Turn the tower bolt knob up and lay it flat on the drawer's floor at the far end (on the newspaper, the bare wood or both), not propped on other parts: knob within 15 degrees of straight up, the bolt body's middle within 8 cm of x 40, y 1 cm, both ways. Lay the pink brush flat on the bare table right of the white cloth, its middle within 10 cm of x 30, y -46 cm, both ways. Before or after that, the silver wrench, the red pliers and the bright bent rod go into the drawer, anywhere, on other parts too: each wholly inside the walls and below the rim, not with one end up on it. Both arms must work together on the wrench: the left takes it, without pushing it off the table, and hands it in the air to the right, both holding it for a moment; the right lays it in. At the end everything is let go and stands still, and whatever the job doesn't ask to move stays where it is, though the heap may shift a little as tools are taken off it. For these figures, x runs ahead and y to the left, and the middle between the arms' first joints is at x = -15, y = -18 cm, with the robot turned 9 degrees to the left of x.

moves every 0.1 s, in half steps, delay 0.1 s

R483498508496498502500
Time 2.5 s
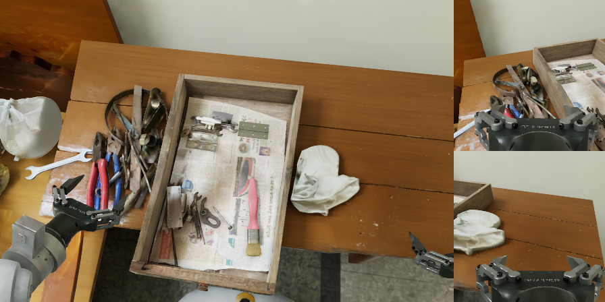C569 R605712291488559580599499515102e582668148 L437706312532557576592502460102e417659164

R465496517490496503500
R442490529486492503489e576500523
R431488534484490505489e683416524
R432492528486488505492
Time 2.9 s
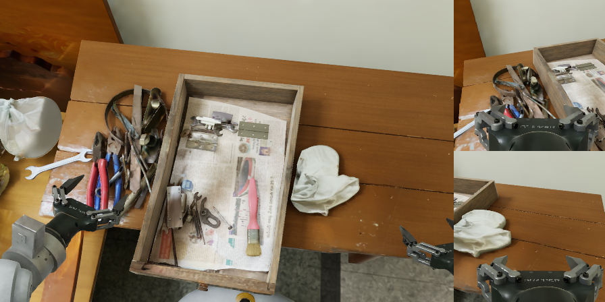C569 R598711295485564575599503516097e593667152 L437706312532557576592502460102e417659164

R429504516480486502490e701380574
R426500521480488504492e678396608
R424498521480486502494
R423498519480486504490
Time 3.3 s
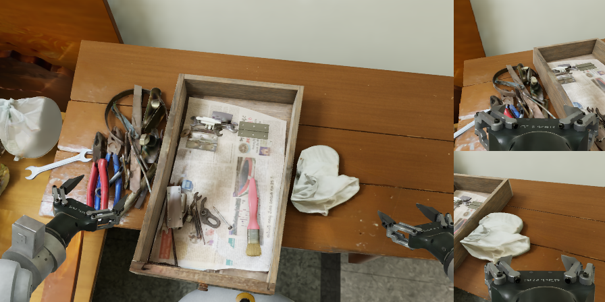C569 R585710300479573565597510521085e630646167 L437706312532557576592502460102e417659164

R424494521482488504492e595442642
R429494518484488501494e591402665
R429496512486490499490
R432498506486494497491
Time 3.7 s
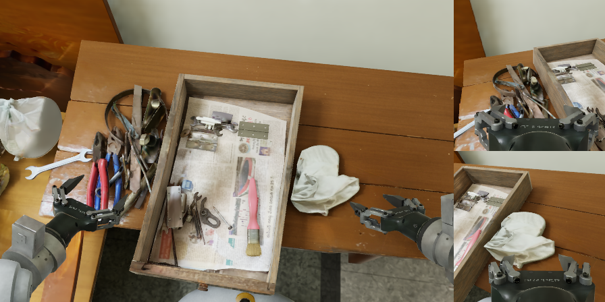C569 R569709305471578555595518525076e648630197 L437706312532557576592502460102e417659164

R439508495481496492494e485302736
R427506491483498489491e458394699
R417500489489500493492
R416500485491502493494
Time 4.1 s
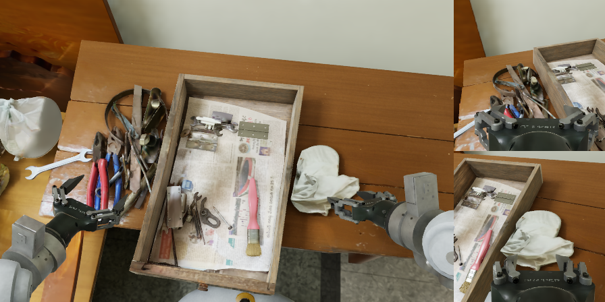C569 R557709305475585547596517522065e647598240 L437706312532557576592502460102e417659164

R420500481491504493490
R420500479491504493491
R422500477491504493494
R422500477491504493490
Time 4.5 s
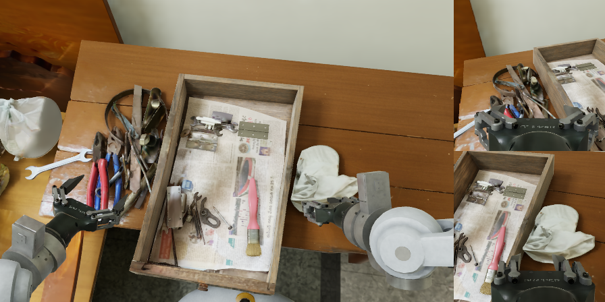C569 R543709302482589542598512515054e633594267 L437706312532557576592502460102e417659164

R422498479491504493491
R422498479491504493494
R422504481491504495490e421556577
R422508481491506495492e424576571
